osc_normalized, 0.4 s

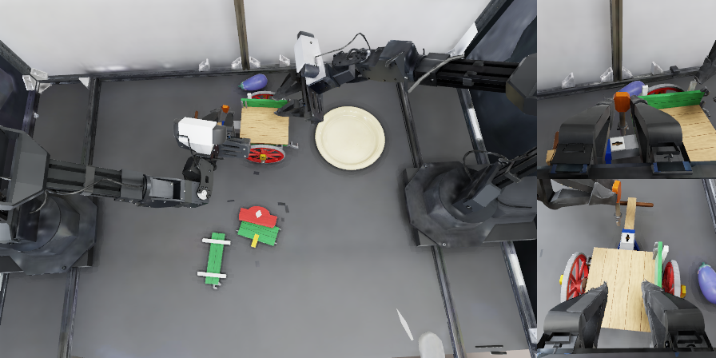R 222 -71 155, 1 80 -60, 100 0 1, 32. L 202 46 167, 95 -25 -21, -24 -97 3, 15. Camera -162 -30 810, 31 -1 -95, -6 -100 -1

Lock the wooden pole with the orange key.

[0.000, 0.000, 0.000, 0.000, 0.000, 0.000, -0.06, 0.034, -0.002, -0.087, -0.004, -0.025, 0.110, 1.00]
